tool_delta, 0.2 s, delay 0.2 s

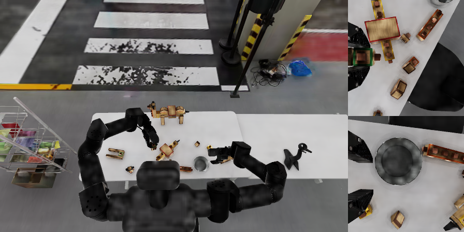R 301 1316 471, -32 94 15, -6 -18 98, 47. L -125 1219 527, 14 96 -23, -86 0 -51, 31. Camera 1429, 1 85 53, 100 -2 0

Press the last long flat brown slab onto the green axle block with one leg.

R394493505525469470501 L500500500500500500486
